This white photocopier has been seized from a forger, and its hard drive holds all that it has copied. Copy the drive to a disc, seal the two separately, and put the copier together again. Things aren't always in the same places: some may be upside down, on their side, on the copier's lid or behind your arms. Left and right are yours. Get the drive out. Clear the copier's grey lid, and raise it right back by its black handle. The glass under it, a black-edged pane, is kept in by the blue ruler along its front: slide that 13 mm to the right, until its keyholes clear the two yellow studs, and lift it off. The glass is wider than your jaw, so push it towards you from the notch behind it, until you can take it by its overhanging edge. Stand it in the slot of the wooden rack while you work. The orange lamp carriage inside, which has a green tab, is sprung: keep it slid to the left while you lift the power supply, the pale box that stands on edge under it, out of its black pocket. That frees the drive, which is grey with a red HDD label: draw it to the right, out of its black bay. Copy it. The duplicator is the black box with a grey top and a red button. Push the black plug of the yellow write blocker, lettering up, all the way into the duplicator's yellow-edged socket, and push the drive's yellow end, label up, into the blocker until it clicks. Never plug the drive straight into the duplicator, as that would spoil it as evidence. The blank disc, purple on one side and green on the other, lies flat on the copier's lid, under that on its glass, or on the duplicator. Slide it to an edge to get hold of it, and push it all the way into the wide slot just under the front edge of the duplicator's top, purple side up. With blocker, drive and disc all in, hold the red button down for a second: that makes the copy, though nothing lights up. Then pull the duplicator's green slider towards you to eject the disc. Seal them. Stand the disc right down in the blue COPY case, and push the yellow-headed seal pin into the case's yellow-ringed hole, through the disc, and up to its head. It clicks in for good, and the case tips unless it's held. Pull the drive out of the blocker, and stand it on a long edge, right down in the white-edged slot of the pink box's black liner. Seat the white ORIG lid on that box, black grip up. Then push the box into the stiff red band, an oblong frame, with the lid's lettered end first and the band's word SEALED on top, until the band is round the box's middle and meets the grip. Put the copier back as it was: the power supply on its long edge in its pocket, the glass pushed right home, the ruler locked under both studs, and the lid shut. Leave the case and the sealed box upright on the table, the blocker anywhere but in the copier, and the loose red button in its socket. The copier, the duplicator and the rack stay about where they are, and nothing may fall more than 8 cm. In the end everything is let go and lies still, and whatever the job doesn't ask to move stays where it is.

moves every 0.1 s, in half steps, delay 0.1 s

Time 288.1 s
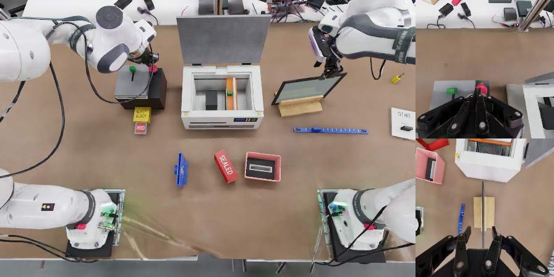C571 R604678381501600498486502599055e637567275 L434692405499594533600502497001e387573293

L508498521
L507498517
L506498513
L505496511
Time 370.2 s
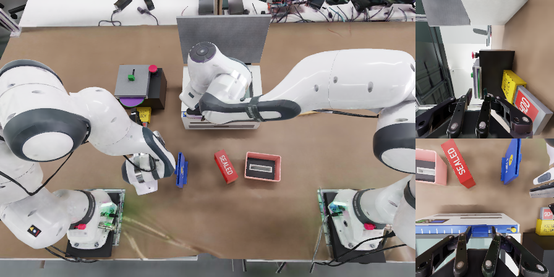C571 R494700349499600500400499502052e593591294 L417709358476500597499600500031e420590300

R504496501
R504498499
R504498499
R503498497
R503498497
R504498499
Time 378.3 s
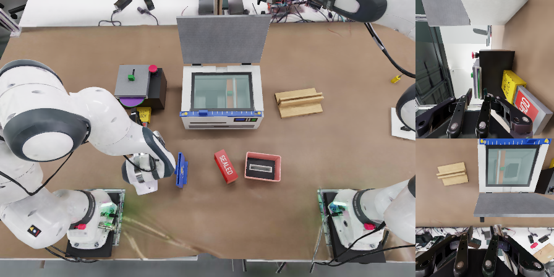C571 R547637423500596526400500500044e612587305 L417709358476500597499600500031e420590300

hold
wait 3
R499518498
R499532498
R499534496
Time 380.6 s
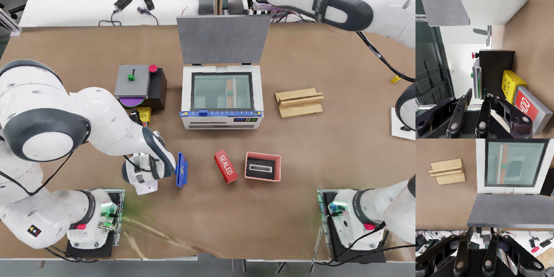C571 R546649424499597526400499499044e612587306 L417709358476500597499600500031e420590300

R507496494
R507494494
R505494495
R505496496
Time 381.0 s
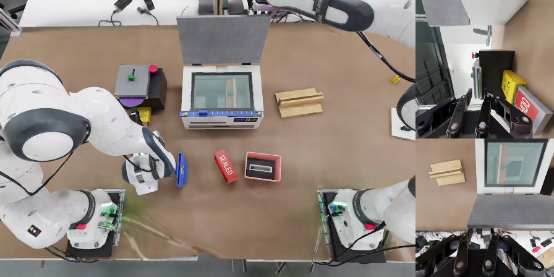C571 R546649423499597526400499500044e612587305 L417709358476500597499600500031e420590300

hold
hold
hold
R501502504
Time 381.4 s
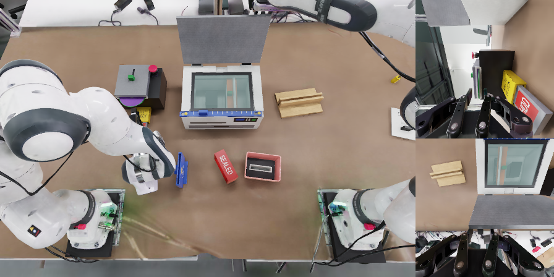C571 R546649423499597526400499500044e613586305 L417709358476500597499600500031e420590300

R499500504
hold
hold
hold
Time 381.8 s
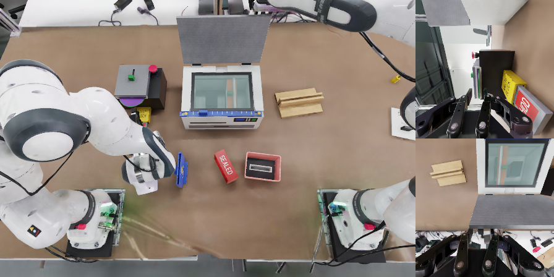C571 R547649423500597526400500500044e613586305 L417709358476500597499600500031e420590300

hold
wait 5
R497500503500500500460
R499500502500500500460
R499500502500500500460
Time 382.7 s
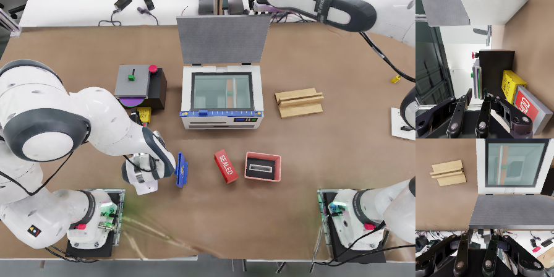C571 R547649423500597526400500500035e613586305 L417709358476500597499600500031e420590300

R499502502500500500473
R494502502500500500485
R494502502500500500485
R494502502500500500485
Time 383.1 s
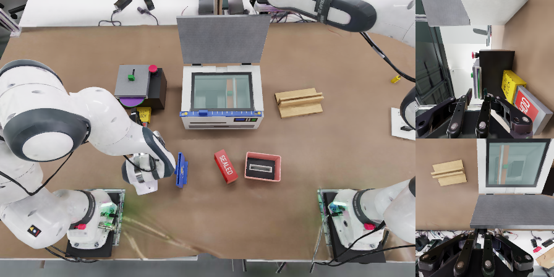C571 R547649423500597526400500500014e613586304 L417709358476500597499600500031e420590300

R494502502
R494502502
R494502502
R494502502
R494502502
R494502502
R494500502
R494500502
R494500500
R494500500
R494500500
R494500500
R495498481504500501490
R495494460507500502490
R497492430513498501490
R497490401517498501490
R496490391516498504490
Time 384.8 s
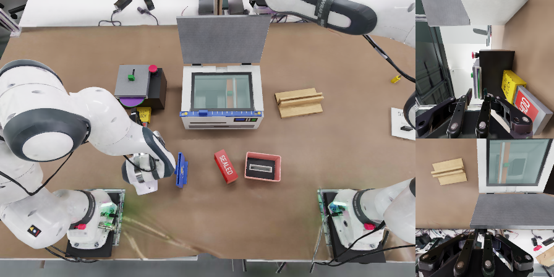C571 R547648422502595530400502501014e613584302 L417709358476500597499600500031e420590300

R495496373516498504490
R495502360514498504490
R496506368512496505490
R496518362512496505490
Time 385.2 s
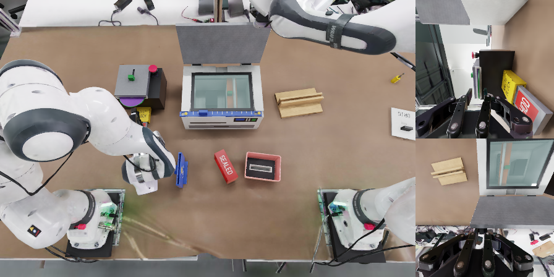C571 R547647412503592540400502502015e618576291 L417709358476500597499600500031e420590300

R496526362514496506490
R497530372514496504490
R496540368512496505490
R495550366512496505490
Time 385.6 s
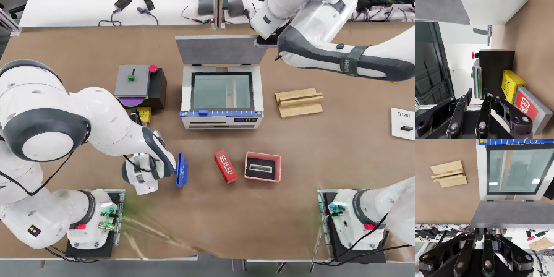C571 R547648400503588548400502502015e624570281 L417709358476500597499600500031e420590300

R497552378512496505490
R496564376512496505490
R497574378512496507490
R495572389510494506490
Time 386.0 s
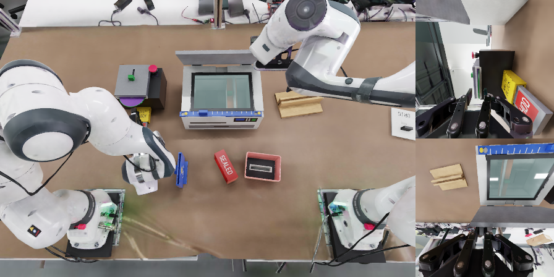C571 R547651388503583556400503502015e629568273 L417709358476500597499600500031e420590300

R496584391510494506490
R497594393510494506490
R496590405508494506490
R497602407508494506490
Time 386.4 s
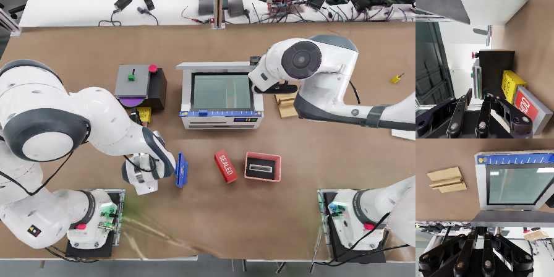C571 R547658378503576564400502503015e632566267 L417709358476500597499600500031e420590300

R496610414507494504490
R495606424505494505490
R497616430505494505490
R496614441507494504490
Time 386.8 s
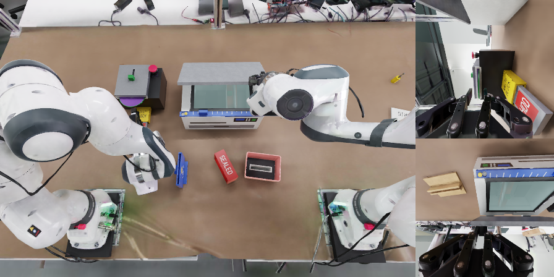C571 R547667368503570571400501503015e632566265 L417709358476500597499600500031e420590300

R495602454503494503490
R496598464501496502490
R497586474500496500490
R497574482502498499490
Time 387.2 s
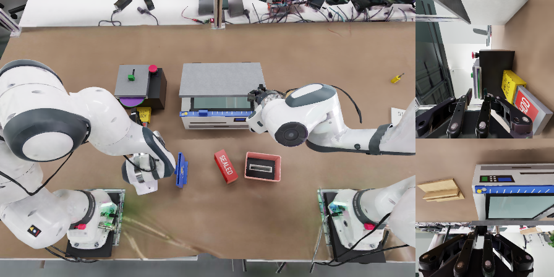C571 R547678362501566575400500501015e629567266 L417709358476500597499600500031e420590300

R497564488502498499490
R498554492
R497546497502498499490
R498534501
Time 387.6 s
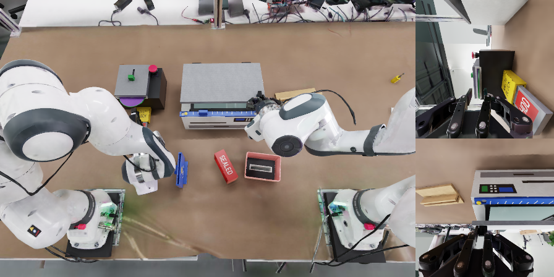C571 R547686359501565576400500501015e626567269 L417709358476500597499600500031e420590300

R497530503
R497528503502498499490
R497526505
R497528505504498499490
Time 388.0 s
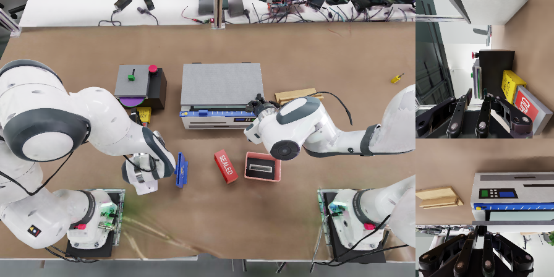C571 R547689358501564577400500501015e624568271 L417709358476500597499600500031e420590300

R497522505
R497516505
R498512507
R498508507
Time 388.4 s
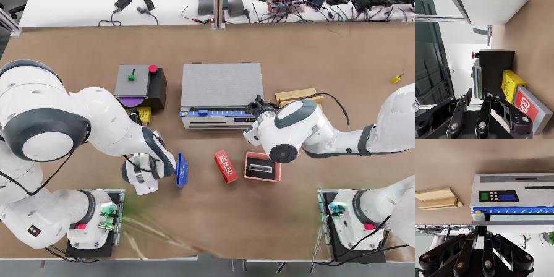C571 R547691358501563578400499502015e623568272 L417709358476500597499600500031e420590300

R498508507
R498508507
R498508507
R498508507
R499504504
R500500500
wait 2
R500500500500498500525
R500500500500498500525
R500500500500498500525
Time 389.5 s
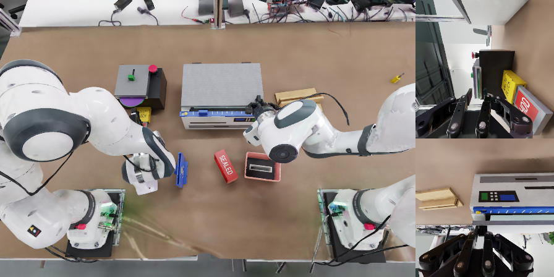C571 R546691358501563578400499501019e623568272 L417709358476500597499600500031e420590300

R506504498499500498515
R515512496
R517512495
R515508496
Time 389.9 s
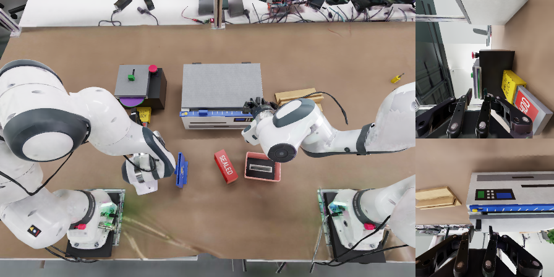C571 R545690359500562578400498501039e623569272 L417709358476500597499600500031e420590300

R515504496
R514500498
R512498499
R509494502
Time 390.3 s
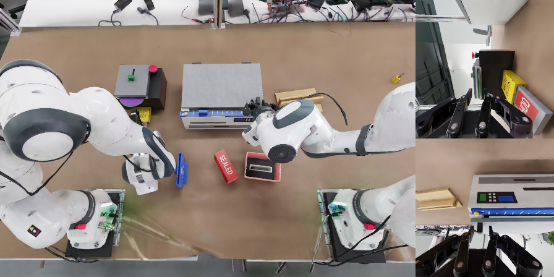C571 R546692358500563578400500501039e622569273 L417709358476500597499600500031e420590300

R507492502
R504492501
R504492501
R502492499
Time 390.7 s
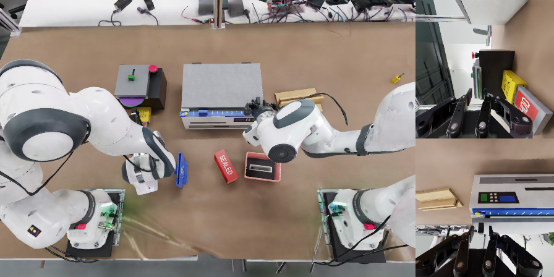C571 R546692358501563578400500501039e622569273 L417709358476500597499600500031e420590300

R502492499
R502492499
R502492499
R501496498
R503498497
hold
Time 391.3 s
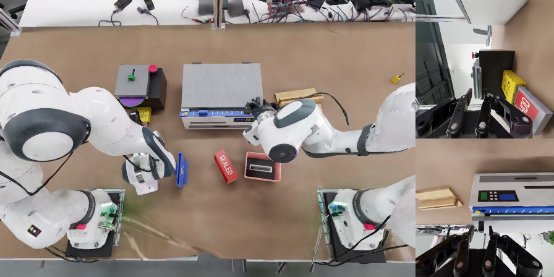C571 R546691358501563578400499501039e623569272 L417709358476500597499600500031e420590300

hold
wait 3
L496500514
L491498526
L491498526
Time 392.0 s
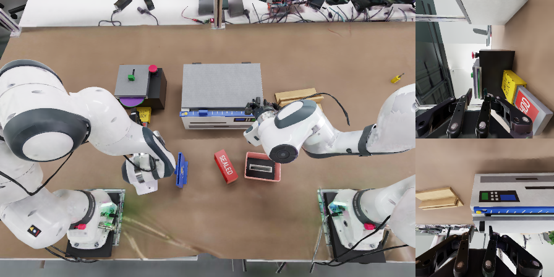C571 R547691358501563578400500501039e623568272 L416709359475500597499600500031e420590300

L492500531
L497502532
L497502534
L499502532
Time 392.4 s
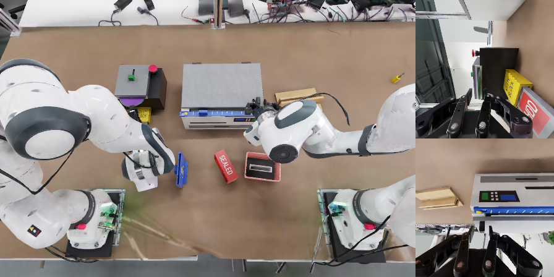C571 R547691358501563578400500501039e623568272 L415708362474499596499600501031e419590301

L499500532496504501500
L500500529496504501500
L500500529496504501500
L501498525
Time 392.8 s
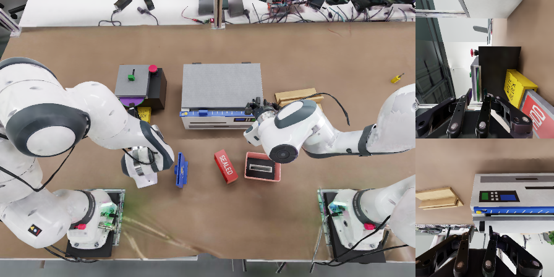C571 R547691358501563578400500501039e623568272 L414709365473499596499600500031e418590302

L501496518498506501500
L504496513498506501500
L505496511498506501500
L505496511498506499500
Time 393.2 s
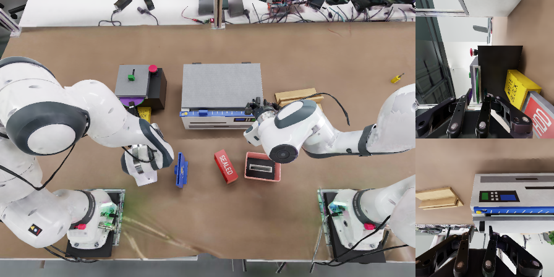C571 R547691358501563578400500501039e623568272 L413709366473499596499600500031e418590303

L505496511498506501500
L500496508
L497494505
L498494501
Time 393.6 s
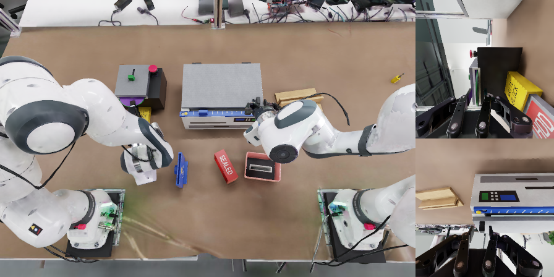C571 R547691358501563578400500501039e623568272 L414709368475500597499600500031e417590303

L499496496
L498496494
L498498494
L501500496
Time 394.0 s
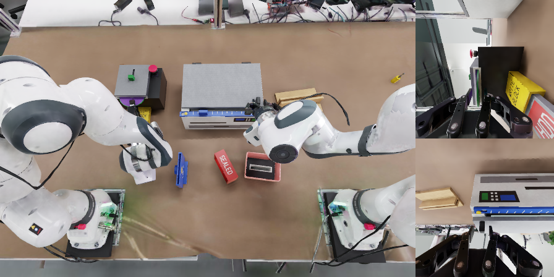C571 R547691358501563578400500501039e623568272 L414708368475500597499600499031e416589303

hold
hold
hold
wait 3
L502500499499500498470
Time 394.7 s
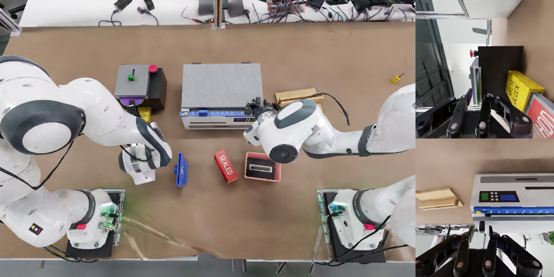C571 R547691358501563578400500501039e623568272 L414708368476500597498600499031e416589302

L502500499499500498470
L500500500499500498471
L500500500499500498487
hold
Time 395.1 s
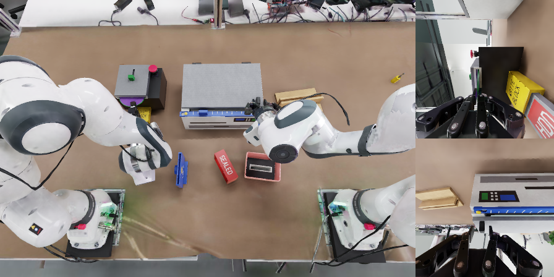C571 R547691358501563578400500501039e623568272 L414708368476500597499600500004e416589302

L499504498
L498504499
L498504499
L498504499
L498504499
L498504499
L498504499
L498504499
L498504499
L498504499
L498504499
L498504499
L498504499
L498504499
R499488484 L498504478
R499474467 L498502457
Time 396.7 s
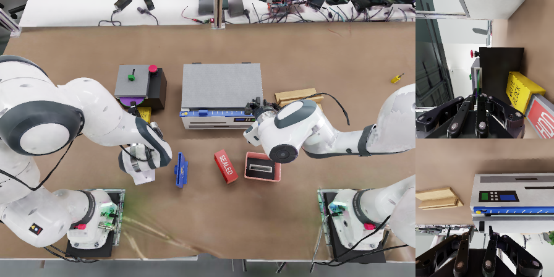C571 R547691358501563578400500501039e623568271 L414708368476500597499600499004e416588302

R499460454 L497502432
R504444447 L497502409
R521438463502506499510 L499500401
R539436483499512498510 L501500400
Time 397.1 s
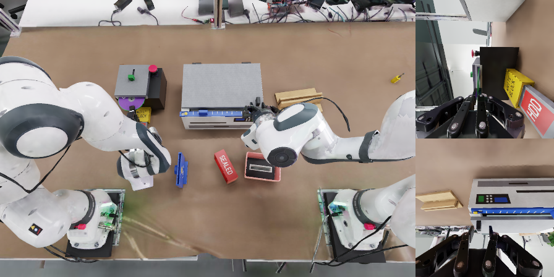C571 R544688352501565576400499501039e625568269 L414708361477501597500600499004e417588300

R556436513495520497510 L499500417
R565436538491528496500 L499502432
R558448542491524498500 L496502451
R557448553489526499500 L499498461502494501497
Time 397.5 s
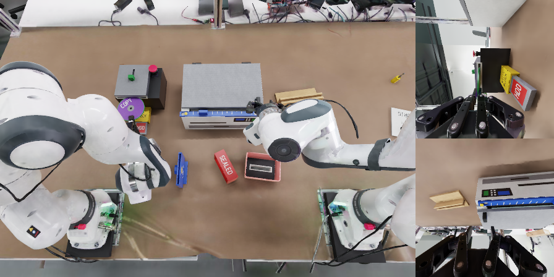C571 R549680353508569572401501511049e630566264 L414708350478502598500600498004e420588297

R560450558487530498500 L500494463500492500497
R559454554489530497500 L503490466502492499497
R568456556487532498500 L511466474501490496497
R577462553483536499500 L519448480500490494497
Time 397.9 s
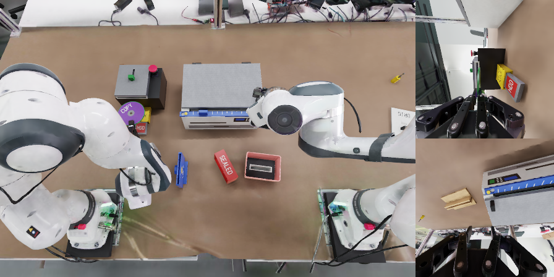C571 R556673360518574565403502525049e633566263 L414710345477506597500600494004e421587295

R570472542485530498500 L518442489500490494497
R577474543484532501500 L521424494498488492497
R582480541482534501500 L520416496496486493497
R572484534485530500500 L514420498499486496497
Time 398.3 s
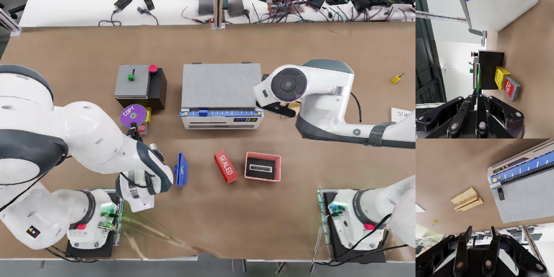C571 R566670366527580553408505539049e633566264 L418708342475512596506599490004e417582289

R580490533484532501500 L521412494496486495497
R587498529482536501500 L524412489493484491497
R576502524484530501500 L521422488494486493497
R582508525482532503500 L531414485493484490497
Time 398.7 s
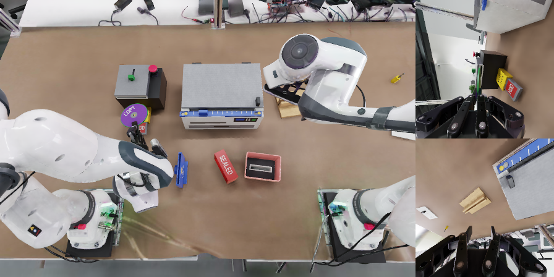C571 R576668370533585541415507553049e635566266 L422701340471519594513598484004e407573277

R586514523480534504500 L537410477488480487497
R576516520482530503500 L533420478488482487497
R583520520480532504500 L546418472487480483497
R586528517479534506500 L554418464486478479497
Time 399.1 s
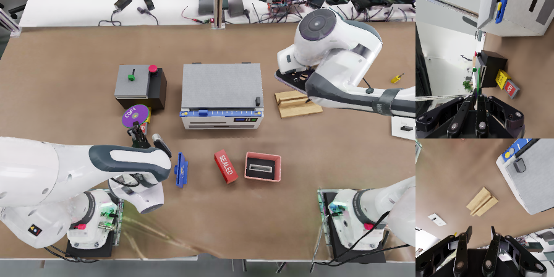C571 R588669372534590527424509564049e636566267 L426694337467529590521595477004e396567261

R577528515481530505500 L552430462487478483497
R583532516481532505500 L560436456484478482497
R587536513481534505500 L562444449482476480497
R580532511483530505500 L557454451480478481497
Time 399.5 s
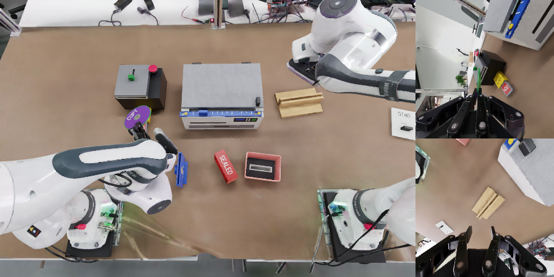C571 R599673373531594514433512574049e637566269 L432686332462539584534590473004e387566249

R584536509481532507500 L558458448480478481497
R588538508480534510500 L554460443477476479497
R581534506482530509500 L549464446478476481497
R587536506482532509500 L551466444477476479497
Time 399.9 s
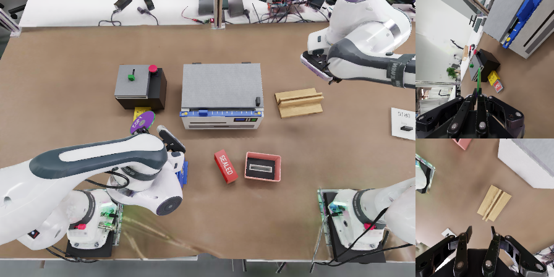C571 R610677373526597501444514582049e638566271 L438683325459551576547583470004e384566245

R588540504482534511500 L550468440475474478497
R580536502484530511500 L544472444476478482497
R585538501483532513500 L543472440476476480497
R589540500484534515500 L542472436473476479497
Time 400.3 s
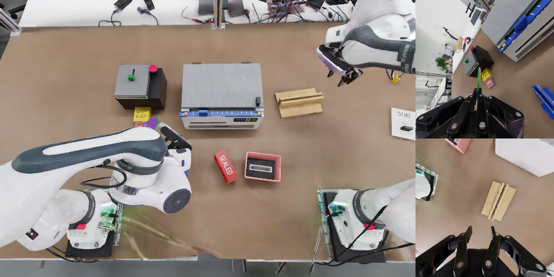C571 R621681373517598491456516588049e640567273 L444681319458562566560574469004e382566244

R579536500485530513500 L535474442476478482497
R585536501487530514500 L535472442474478480497
R587538500486532516500 L535472440471476479497
R575534501487530514500 L532474443474480482497
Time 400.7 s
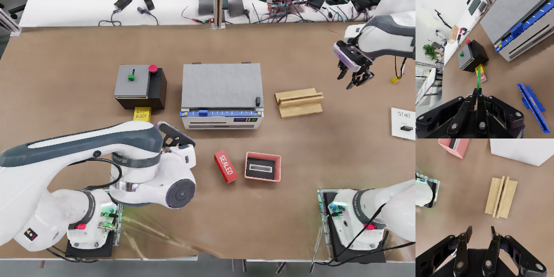C571 R632686373504598483467517593049e641567276 L448680313459572556572563471004e380566243

R584534503490532515500 L532472445472480481497
R588534504488534516500 L531472441469480478497
R576528503489528513500 L527474449472482481497
R585528505490530515500 L526472451469482480497
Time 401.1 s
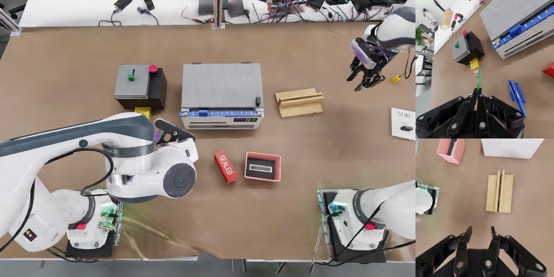C571 R643689373491598480480517596049e643568279 L451679308462582544581552474004e377566242

R588528504491534519500 L527470449466480476497
R575526501490528515500 L526474451469484480497
R585526501492530517500 L524470454469484478497
R588524504493534519500 L526470451466484476497
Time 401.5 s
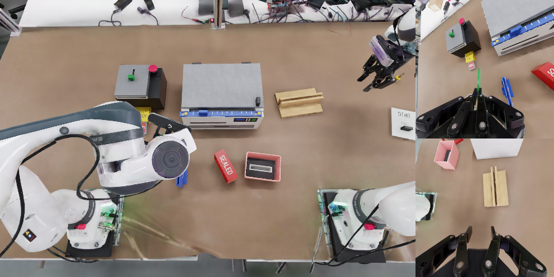C571 R654692374477596482493517598049e645569283 L453677305468590531589540478004e374567241

R571522503492528517500 L525474456469488480497
R582520504493530519500 L525474457465488479497
R587522506495534520500 L527476457462486477497
R573520506494528516500e525522545 L526478459465490481497
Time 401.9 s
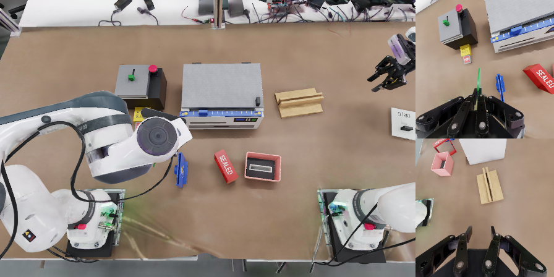C571 R664693375464593488506516599049e647571287 L455676303475595518595528483004e371567240

R583522506497530518500e532524547 L531478462463490479497
R584522509497532520500 L539480460460488478497
R569520507497526518500 L537480462463492481497
R576522510499530519500 L546484466461492480497
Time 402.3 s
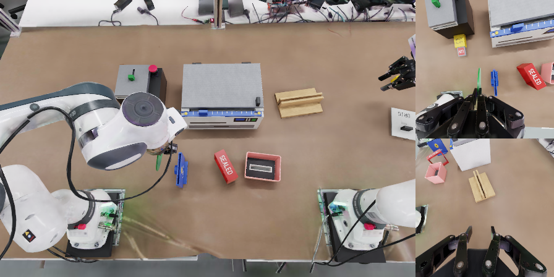C571 R675694377454589497521514597049e651573291 L456675301484599503598516489004e370567241

R581524514502532520500 L557488465457490479497
R567522510501528516500 L555490468460494482497
R579526509501530516500 L559494473461496486497
R583528514503532518500 L565498473461496486497
